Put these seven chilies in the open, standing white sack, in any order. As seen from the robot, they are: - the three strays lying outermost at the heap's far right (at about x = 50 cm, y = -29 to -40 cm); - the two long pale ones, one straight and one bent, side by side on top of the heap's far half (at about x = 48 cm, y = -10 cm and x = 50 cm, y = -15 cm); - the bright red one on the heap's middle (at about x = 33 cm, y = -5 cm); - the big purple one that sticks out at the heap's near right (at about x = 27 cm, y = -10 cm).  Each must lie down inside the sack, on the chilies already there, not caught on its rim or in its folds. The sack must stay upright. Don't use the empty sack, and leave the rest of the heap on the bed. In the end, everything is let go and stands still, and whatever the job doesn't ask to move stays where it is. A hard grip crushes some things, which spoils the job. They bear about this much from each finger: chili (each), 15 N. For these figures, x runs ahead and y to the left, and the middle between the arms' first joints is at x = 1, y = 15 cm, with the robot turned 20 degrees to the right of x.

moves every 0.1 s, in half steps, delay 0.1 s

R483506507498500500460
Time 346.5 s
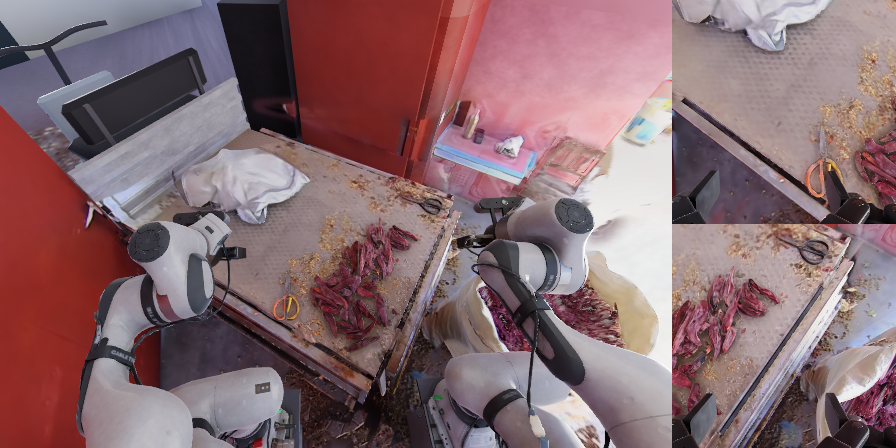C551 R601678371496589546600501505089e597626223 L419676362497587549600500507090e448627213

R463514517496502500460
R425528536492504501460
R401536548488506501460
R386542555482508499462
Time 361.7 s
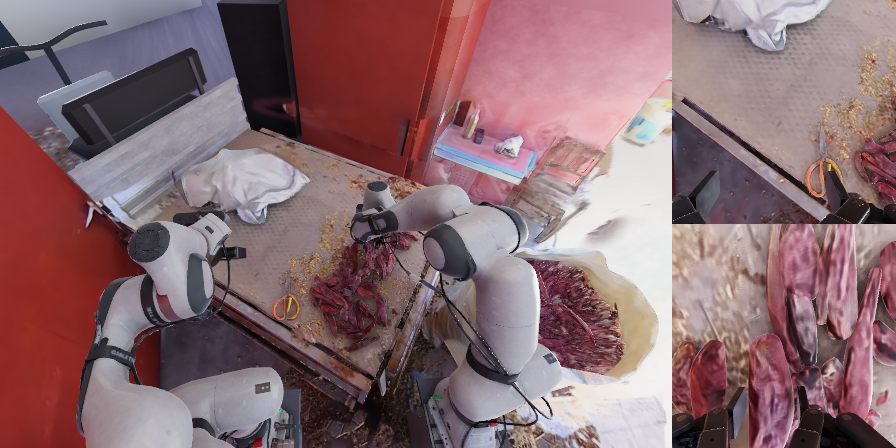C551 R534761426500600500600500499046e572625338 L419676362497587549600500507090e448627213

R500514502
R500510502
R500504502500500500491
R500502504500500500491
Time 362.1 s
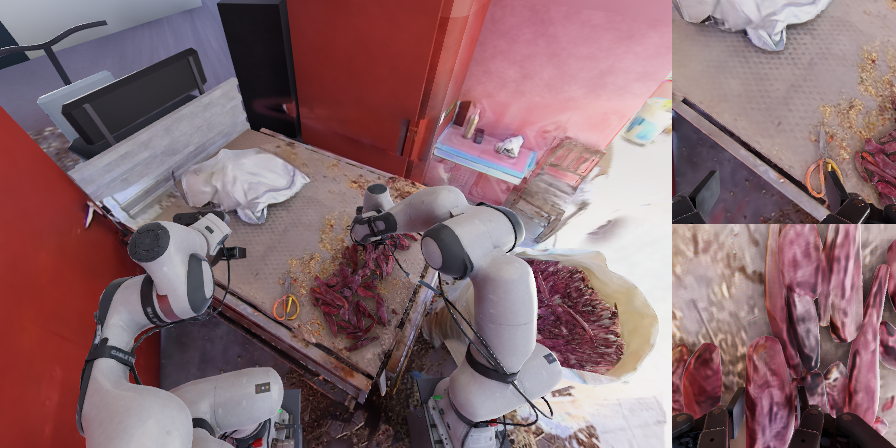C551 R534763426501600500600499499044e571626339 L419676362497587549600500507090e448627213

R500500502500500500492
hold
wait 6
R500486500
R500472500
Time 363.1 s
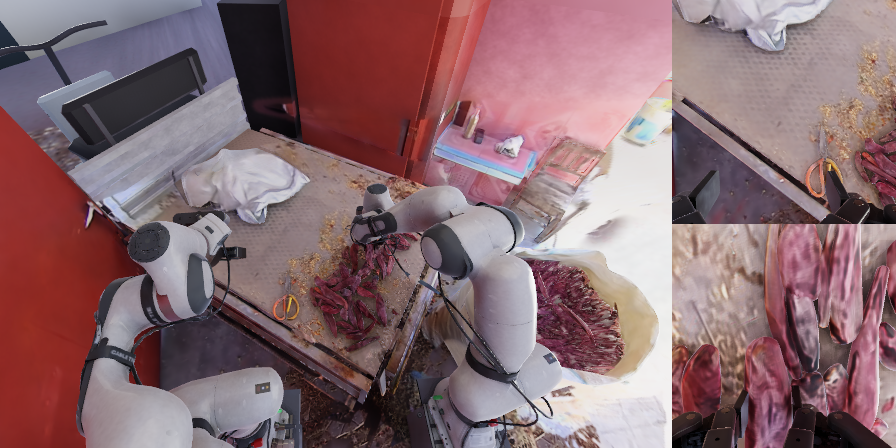C551 R534763427501600500600499499037e572625338 L419676362497587549600500507090e448627213

R500444500
R500428498
R500428496
R500438496
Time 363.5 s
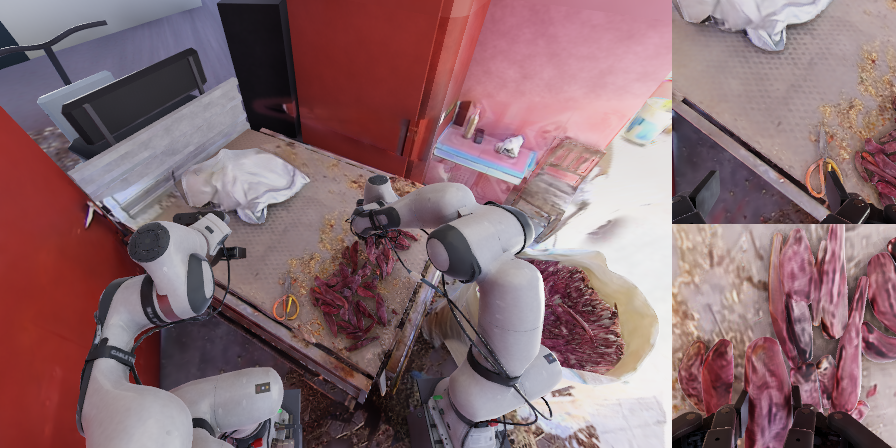C551 R534749427501600500600499499037e573621335 L419676362497587549600500507090e448627213

R500472496
R500494498
R498506498
R498502500
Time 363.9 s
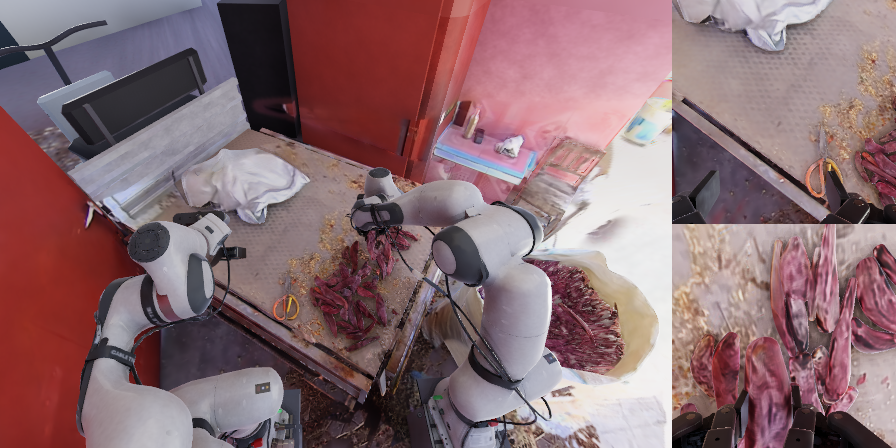C551 R534746427501600500600499499037e574619332 L419676362497587549600500507090e448627213

hold
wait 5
R527486488
R554474476
R593458457
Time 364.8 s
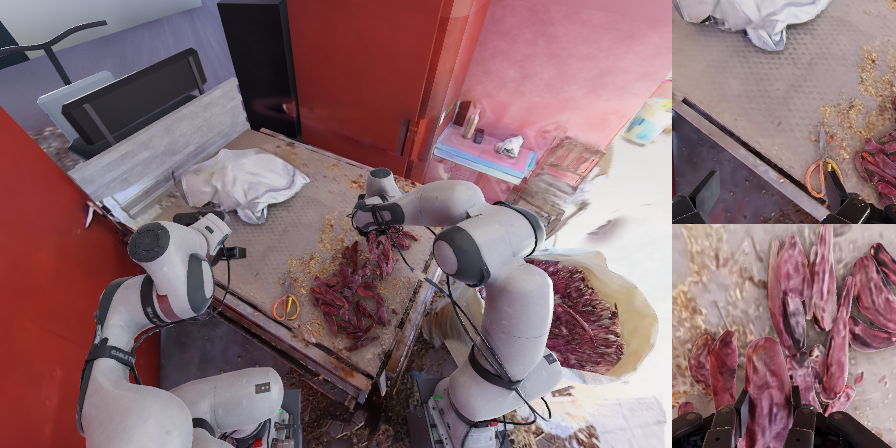C551 R539743425501600500600499499037e576616328 L419676362497587549600500507090e448627213

R608452448
R616454441500496500500
R614458443
R612464443500496500500
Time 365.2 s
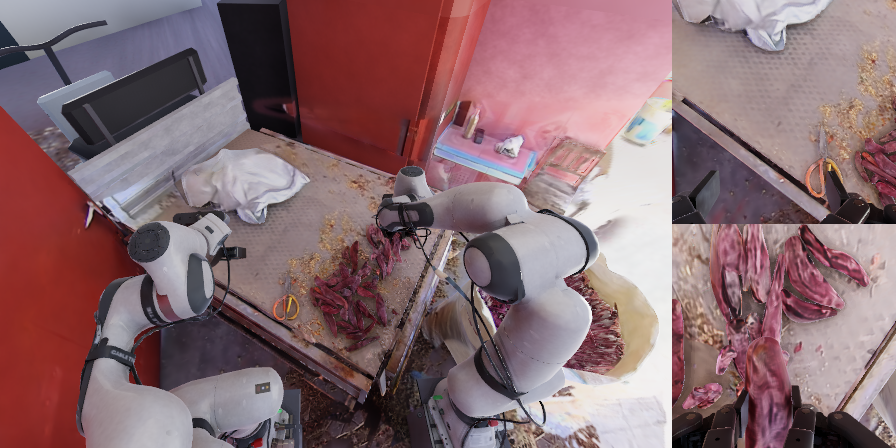C551 R563733413501600500600499500037e585606314 L419676362497587549600500507090e448627213

R614466443500494500500
R616466441500492500500
R618468443500494500500
R618474443500494500500
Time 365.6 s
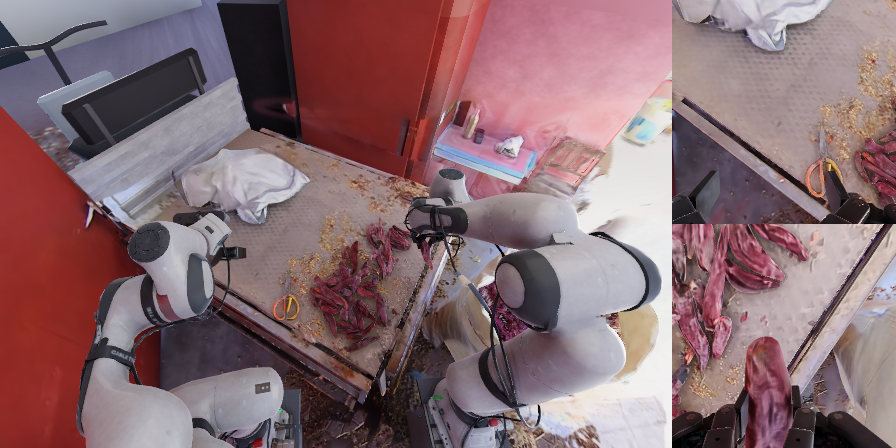C551 R588726402501600500600499504037e591601298 L419676362497587549600500507090e448627213

R618478443500492500500
R618482443500492500500
R620482443500492500500
R620486443500492500500
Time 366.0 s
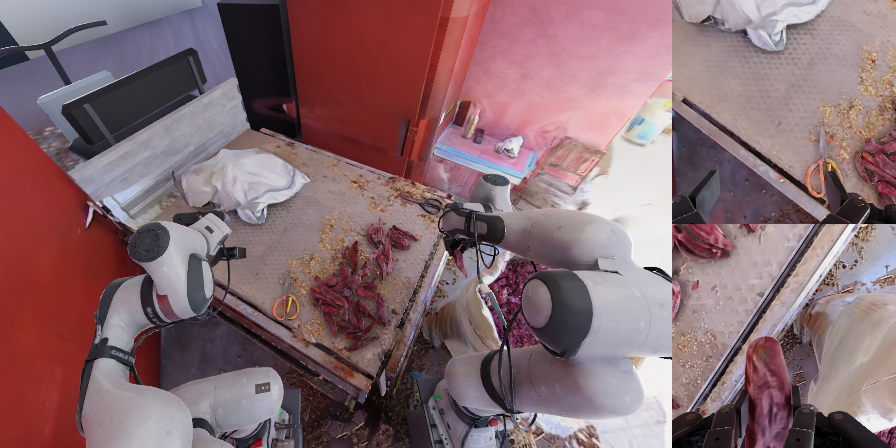C551 R613722390500600501600500509037e596600286 L419676362497587549600500507090e448627213

R620488443500492500500
R620494443498492500500
R622496442498492500500
R620498443500492500500
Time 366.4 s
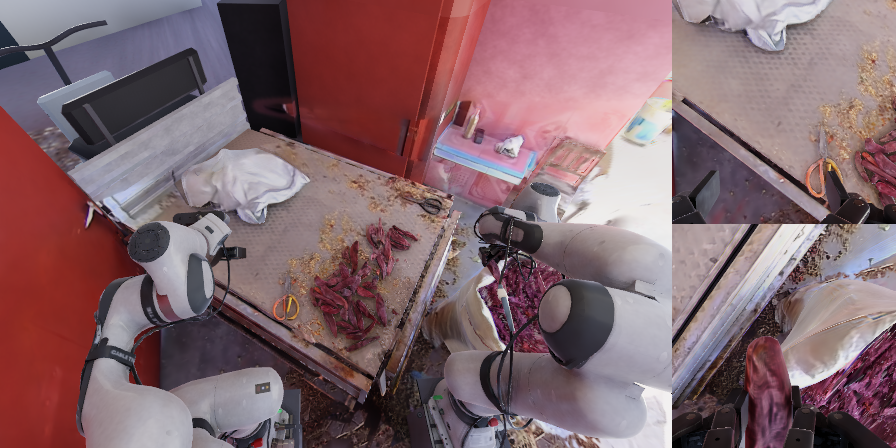C551 R639721377500600500599500515037e598600279 L419676362497587549600500507090e448627213

R620496445500492500500
R622498444500492500500
R622502444500492500500
R622512444498492500500
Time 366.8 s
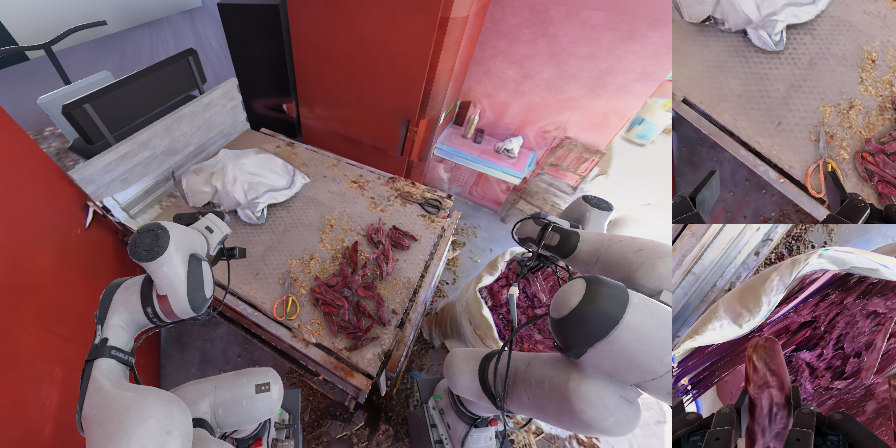C551 R667721363500600501598500521037e602600280 L419676362497587549600500507090e448627213

R622518446498494498500
R619536451500494500500
R613548453
R603574458500496500500
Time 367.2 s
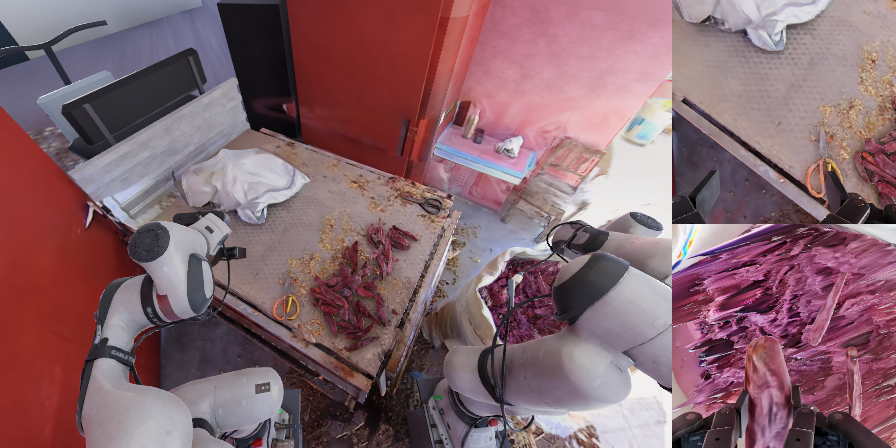C551 R691729352500600501597500524037e608603293 L419676362497587549600500507090e448627213

R592588465
R565604479
R551606484
R528594496
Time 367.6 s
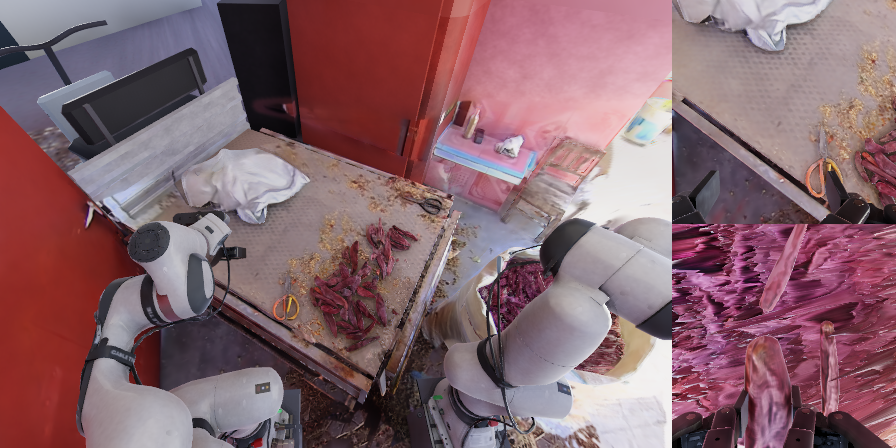C551 R703748346500600500597500525037e615608310 L419676362497587549600500507090e448627213

R516584501
R508566503
R506556506
R506536504
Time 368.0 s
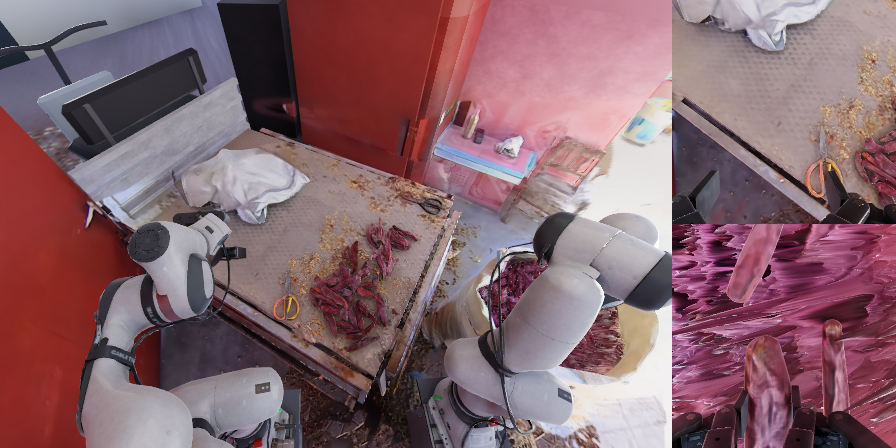C551 R704763346500600500597500525037e622616321 L419676362497587549600500507090e448627213

R504524504
R502510504500498500510
R502506504500498500510
R504502502500500500509
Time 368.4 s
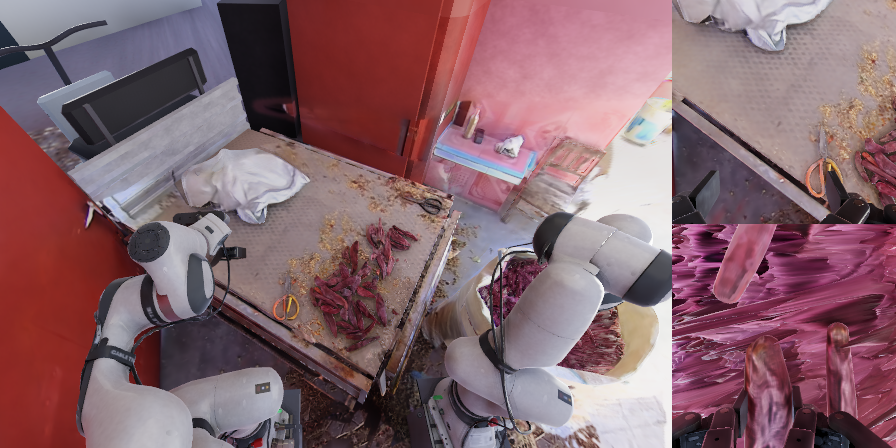C551 R704766346500600501597500526047e624618323 L419676362497587549600500507090e448627213

R504500502
R504500502
hold
hold
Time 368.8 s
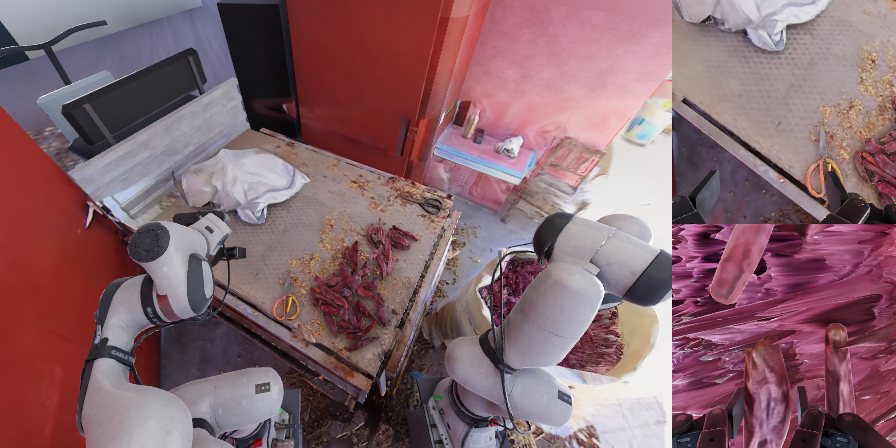C551 R704766347500600501597500525046e624618323 L419676362497587549600500507090e448627213

hold
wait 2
R500476498
R500452498
R492402505
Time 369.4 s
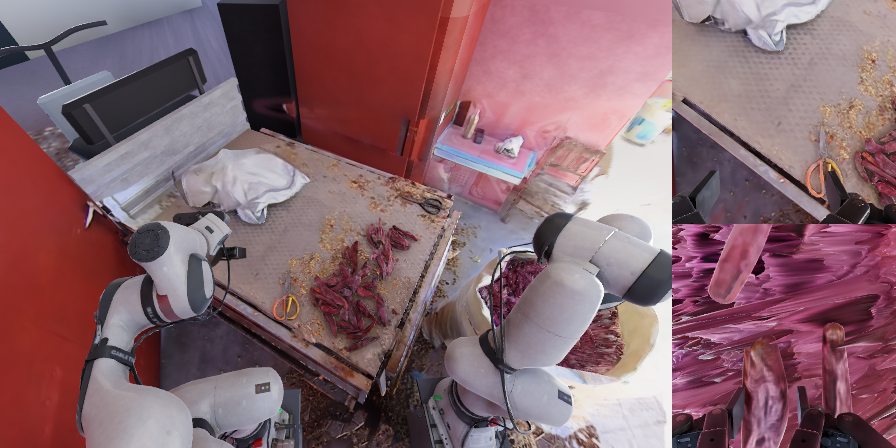C551 R705760347500600501597500526046e620614317 L419676362497587549600500507090e448627213

R483372509
R462364523
R446374534498496500500
R424404554498488498488
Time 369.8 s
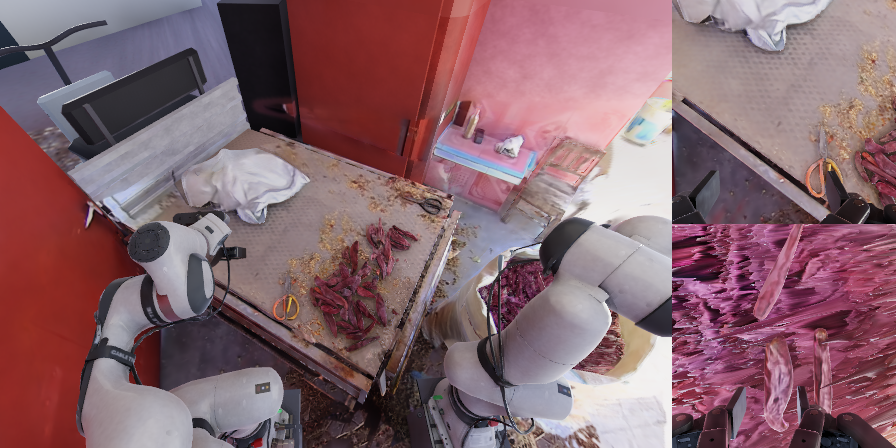C551 R699735352500600501596500527046e612606304 L419676362497587549600500507090e448627213

R413420567498484498488
R400446578500480500490
R398460582500478500500
R394480584498474500500
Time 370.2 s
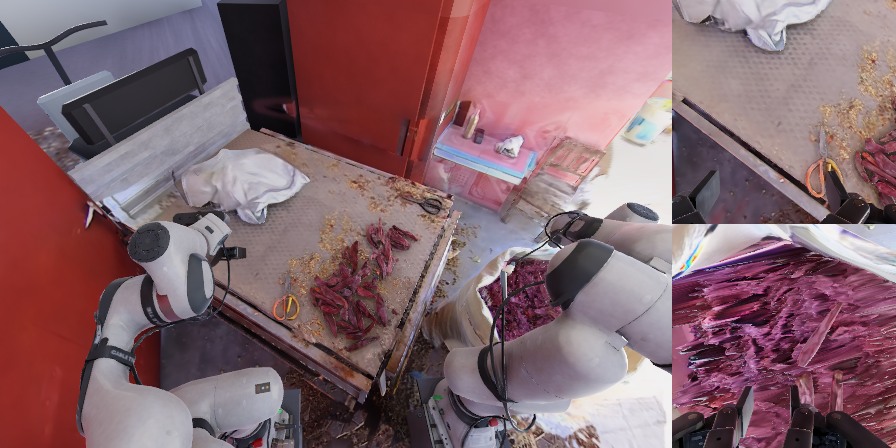C551 R679722368499600501591500542035e606601292 L419676362497587549600500507090e448627213

R394490586498472498500
R394498588500472500500
R396500588500470500500
R396508588500470500500
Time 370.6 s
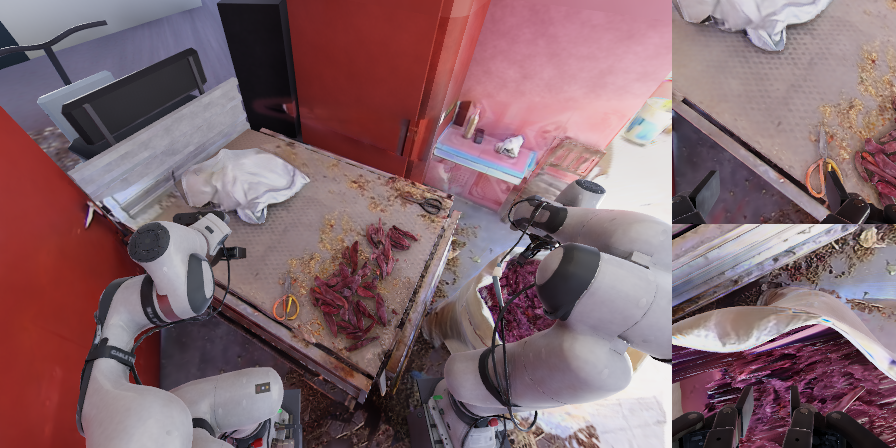C551 R657721387500600501579500561035e602601295 L419676362497587549600500507090e448627213

R395512592500470500500
R397520590500470500500
R401524590500470500500
R401532590500472500500
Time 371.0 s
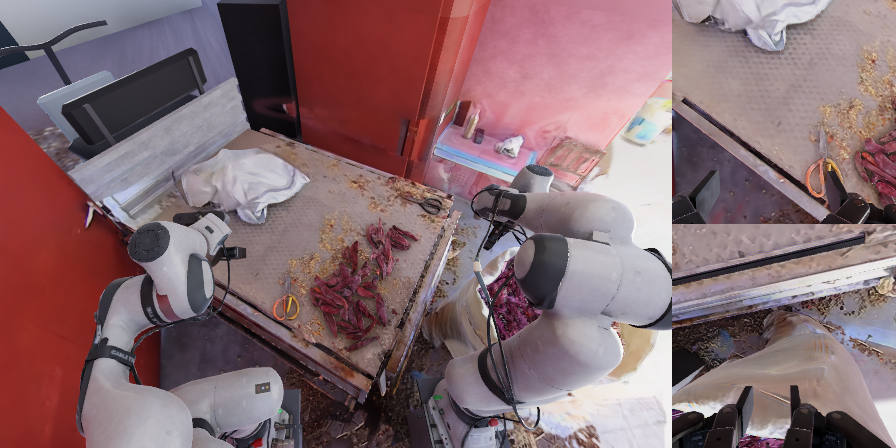C551 R634724406500600500563500578035e598604306 L419676362497587549600500507090e448627213

R401536590500472500500
R402542588500474500500
R402546586502478500500
R404552586502480500500
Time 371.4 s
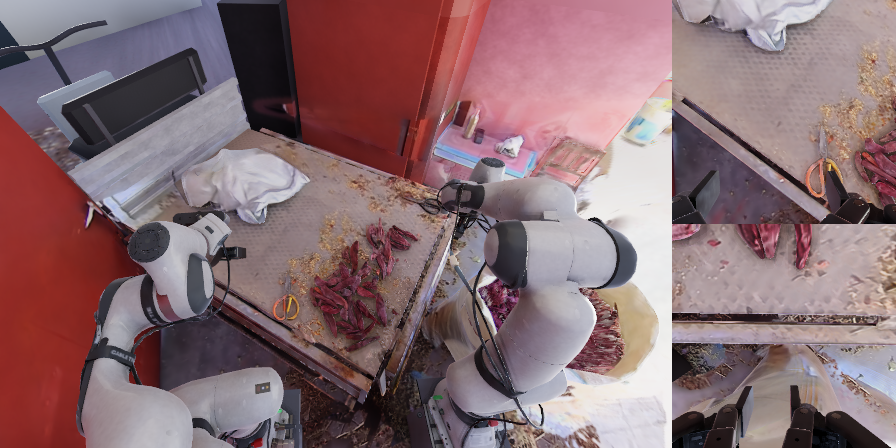C551 R612733424500600500546500589035e592610321 L419676362497587549600500507090e448627213

R406558583500482500500
R414560581500490500500
R418560577
R431554564
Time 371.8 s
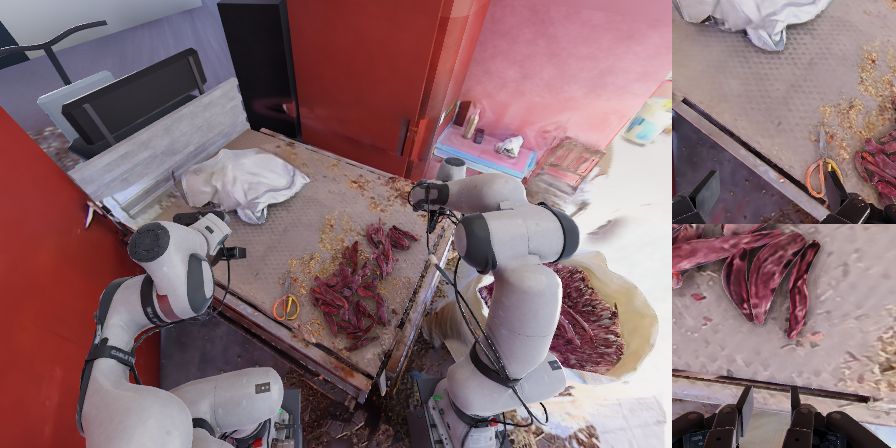C551 R591748442500600500538500592035e585622337 L419676362497587549600500507090e448627213

R438550557
R455538544
R465532537
R476520522
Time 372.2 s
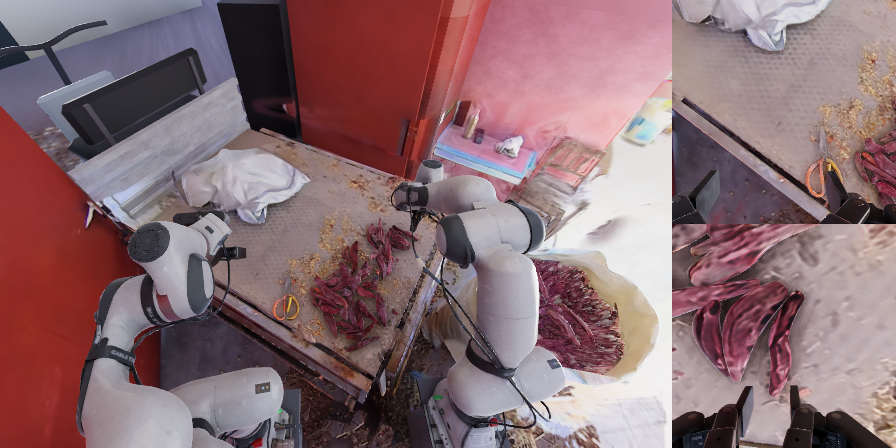C551 R582756450500600500538500592035e582630345 L419676362497587549600500507090e448627213

R483514515
R492504507
R496498504
hold
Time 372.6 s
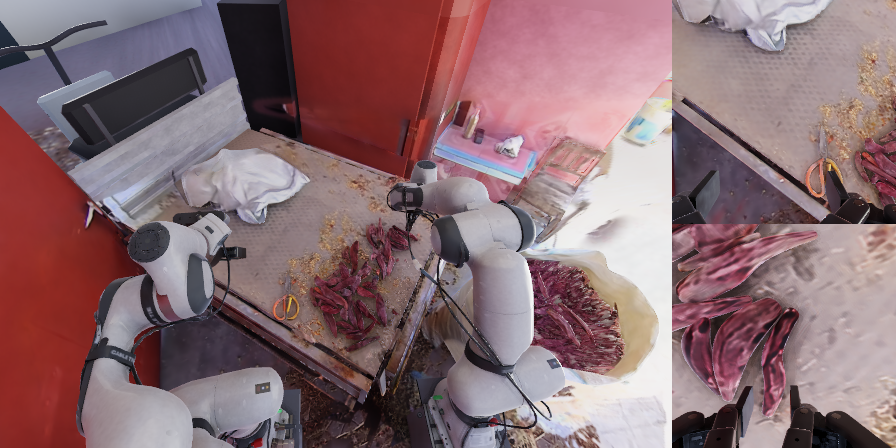C551 R580758452500600500538500592035e581633347 L419676362497587549600500507090e448627213

hold
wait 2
R500522498
R498542498
R498556500
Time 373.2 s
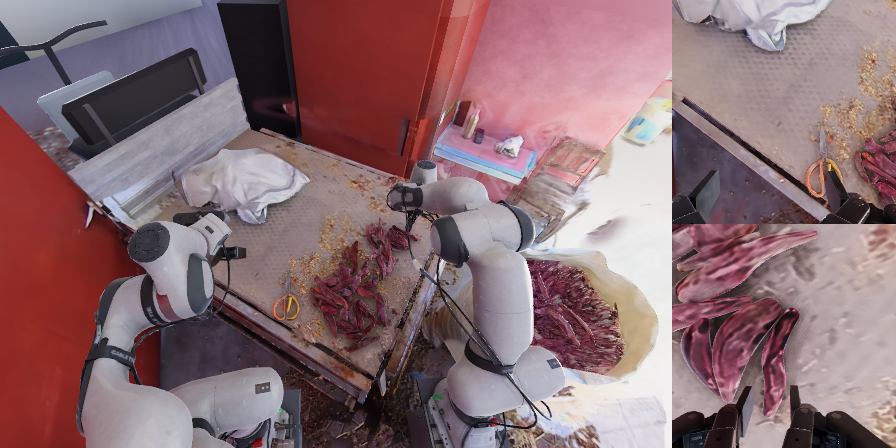C551 R580761451500600500538500592035e581634348 L419676362497587549600500507090e448627213

R498548502
R500530504
R500520504
R500514502
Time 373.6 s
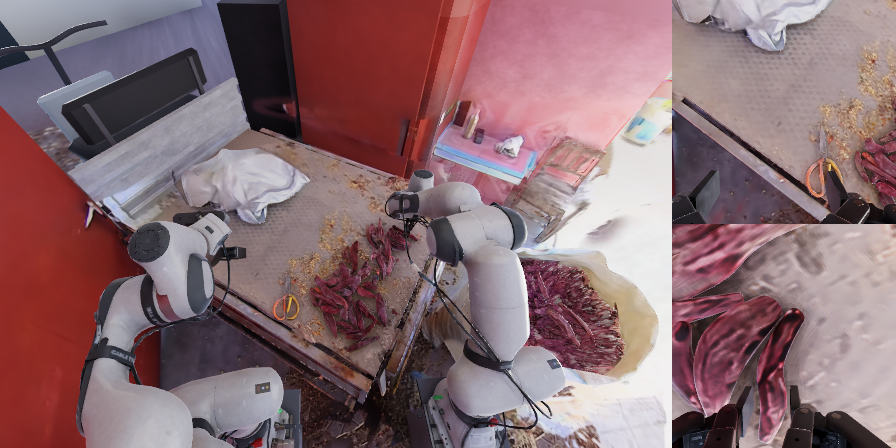C551 R580769451500600500539500592035e580638351 L419676362497587549600500507090e448627213

R498510502
R498504502500498502489
R500500502500498502489
R502500502500500500490
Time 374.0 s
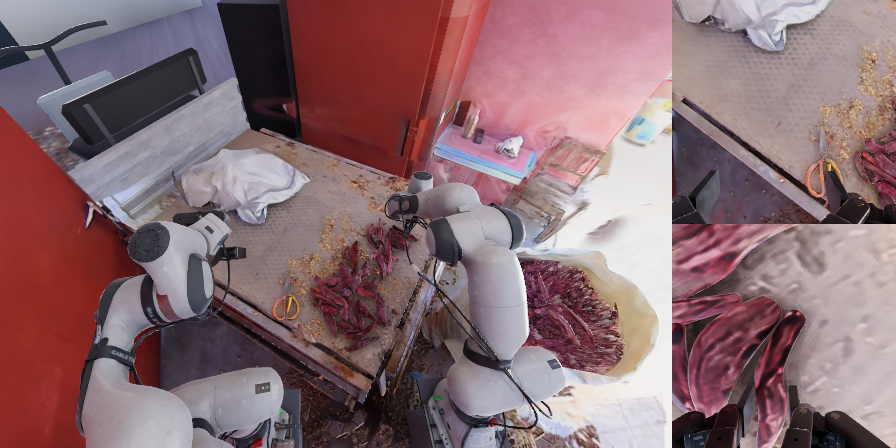C551 R580771452500600500538500592024e581639352 L419676362497587549600500507090e448627213

hold
hold
hold
hold
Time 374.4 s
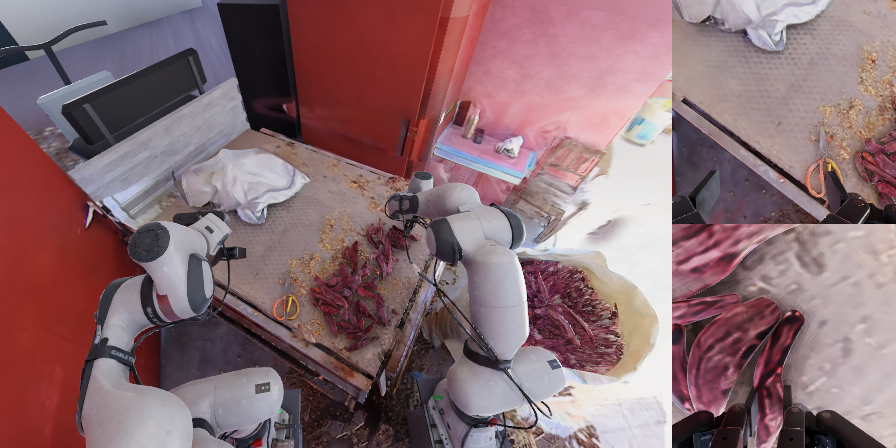C551 R580771452500600500538500592023e581639351 L419676362497587549600500507090e448627213

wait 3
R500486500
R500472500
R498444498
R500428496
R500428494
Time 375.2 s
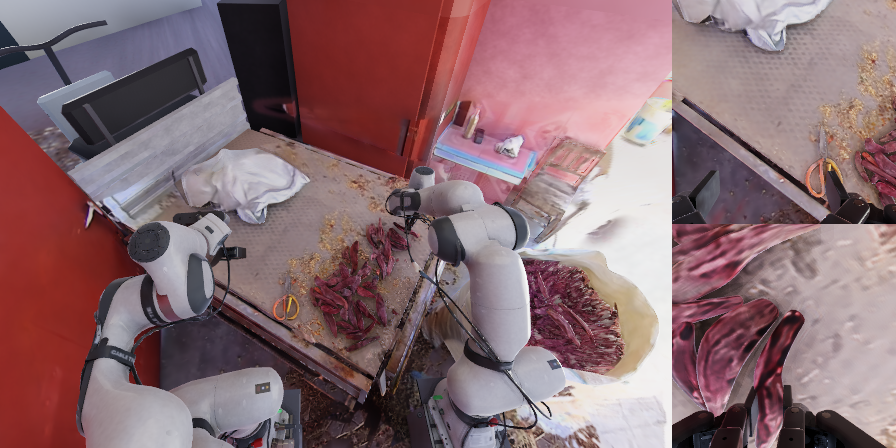C551 R580761452500600500538500592023e581635349 L419676362497587549600500507090e448627213

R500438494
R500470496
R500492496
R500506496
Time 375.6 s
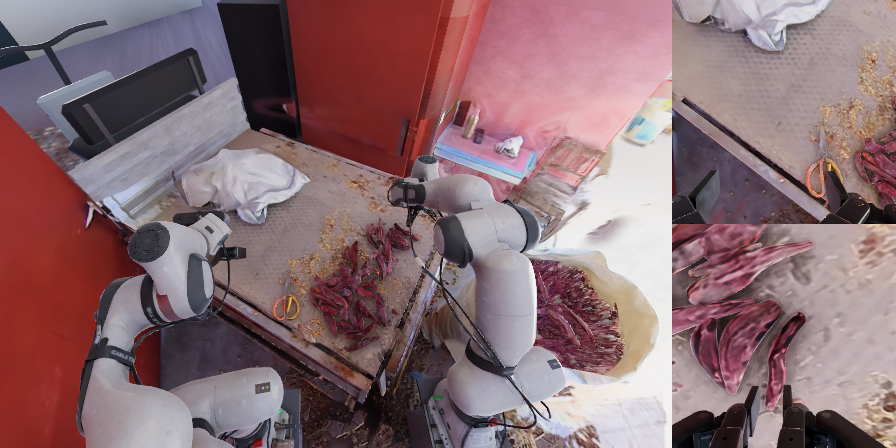C551 R580753452500600500538500592023e582631346 L419676362497587549600500507090e448627213

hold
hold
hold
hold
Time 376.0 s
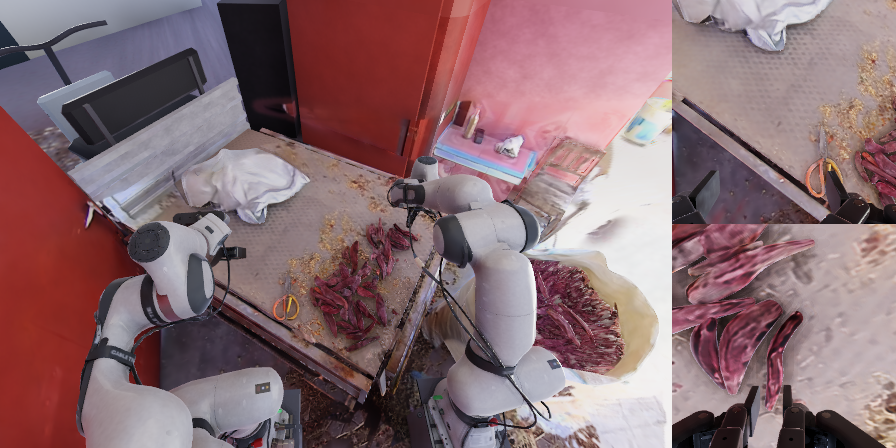C551 R580753452500600500538500592023e582631346 L419676362497587549600500507090e448627213

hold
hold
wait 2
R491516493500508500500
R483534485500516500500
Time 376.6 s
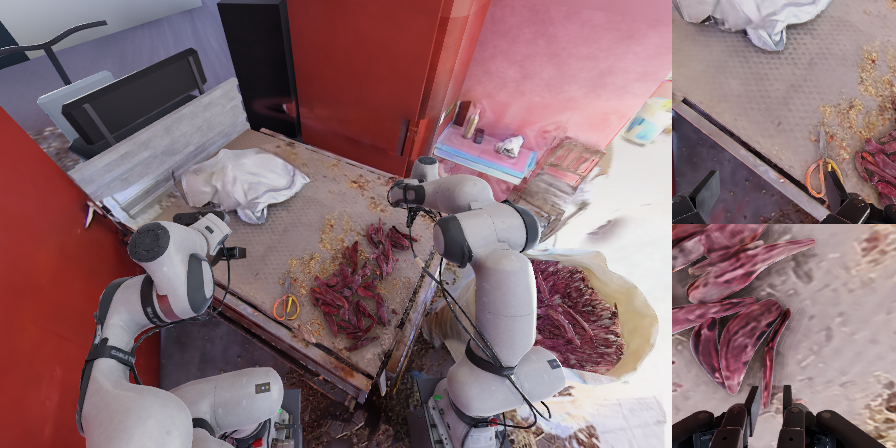C551 R580754451500600500541500591023e581631346 L419676362497587549600500507090e448627213

R485552489500510500500
R496556500
R504552506
R500546506
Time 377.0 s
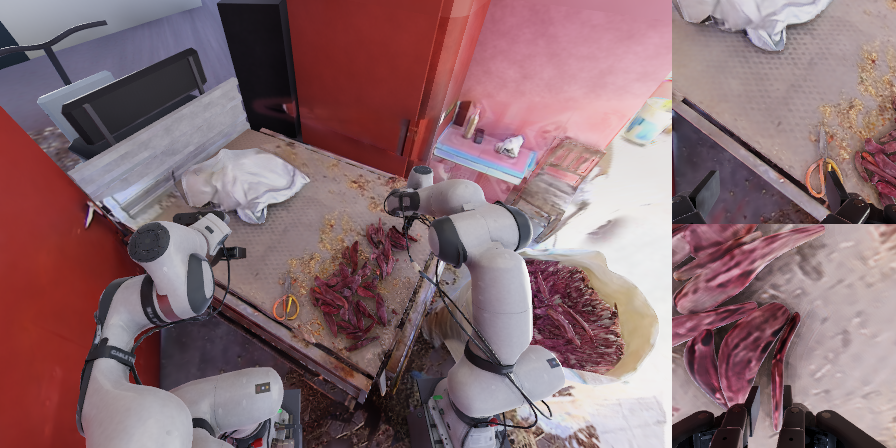C551 R579765449500600500545500589023e580634348 L419676362497587549600500507090e448627213

R494534504
R496526504
R500516504
R498512502
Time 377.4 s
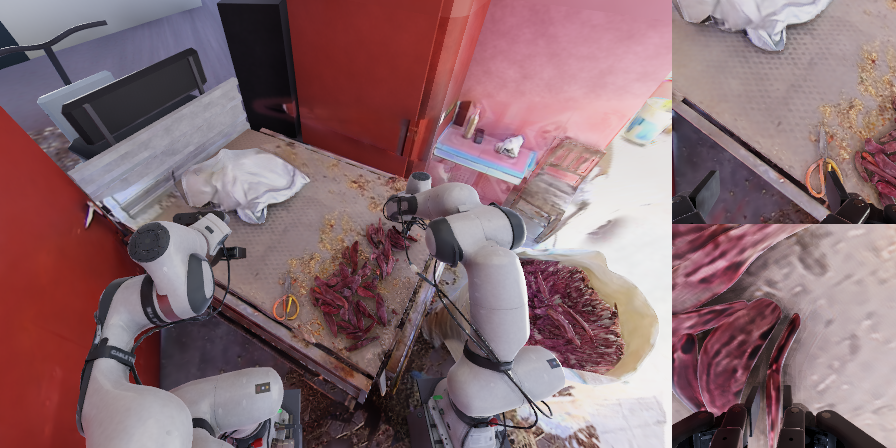C551 R578770449500600500545500589023e580637350 L419676362497587549600500507090e448627213

R496508502500498502490
R496504502500498502490
R498504502500500502492
hold
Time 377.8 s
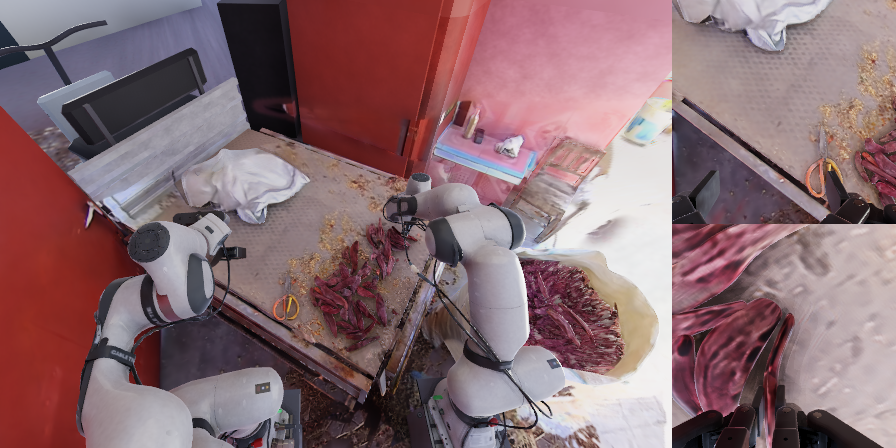C551 R578771450500600500544500590013e580638351 L419676362497587549600500507090e448627213

hold
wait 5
R500488500
R500476500
R500454498
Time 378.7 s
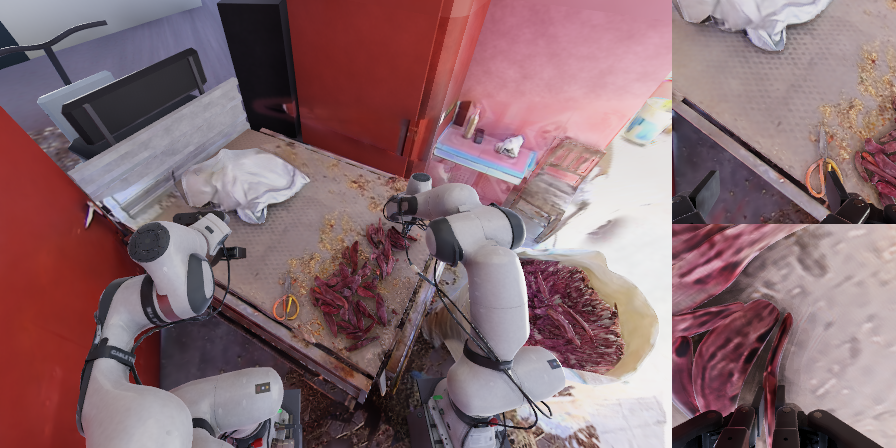C551 R578770450499600501544500590013e580637350 L419676362497587549600500507090e448627213

R502442496
R504464494
R504490494
R504508496
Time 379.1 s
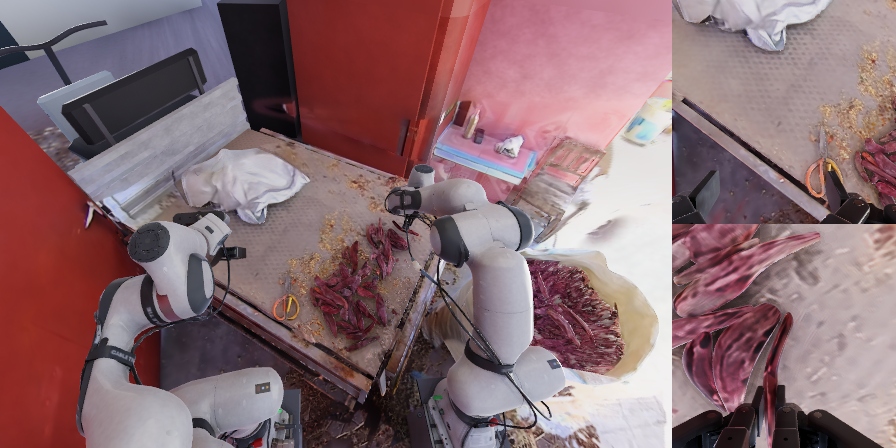C551 R578762450499600500544501590013e581633348 L419676362497587549600500507090e448627213

hold
R502496500
hold
hold
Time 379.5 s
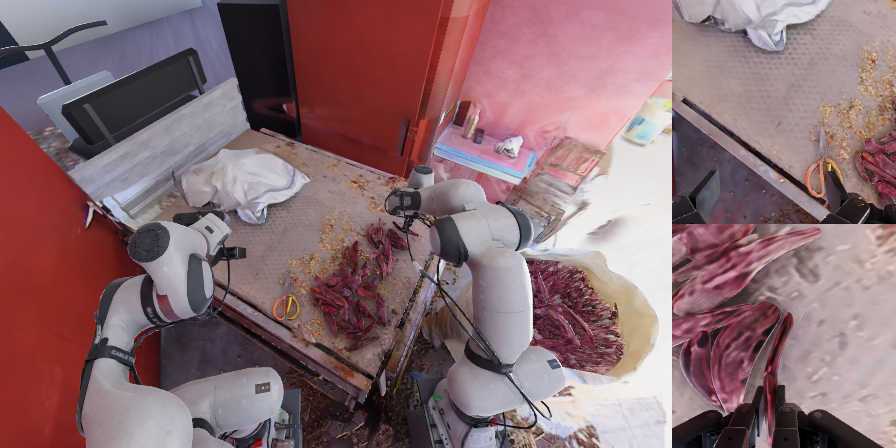C551 R578762450499600500544500590013e581633347 L419676362497587549600500507090e448627213

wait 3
R519476481
R537452461
R563422435500502502500
R574414422500504502500
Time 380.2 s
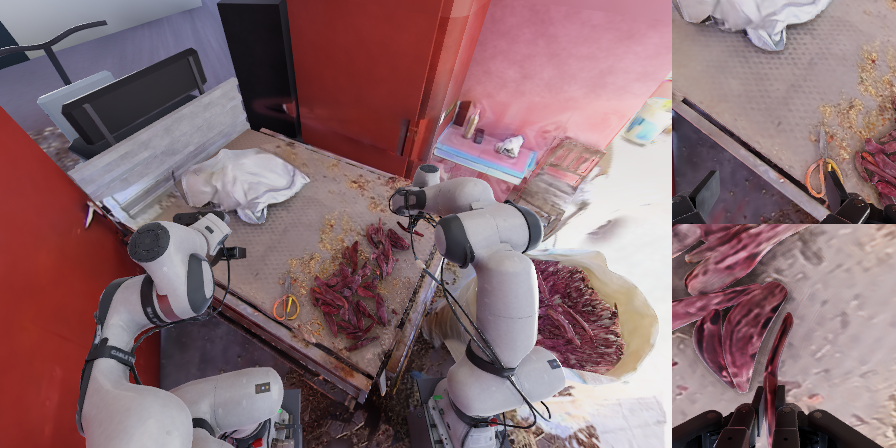C551 R585753443499600500545500589013e584625340 L419676362497587549600500507090e448627213

R582418415500508500500
R580422416500512500500
R582430413500516500500
R587434411500518500500
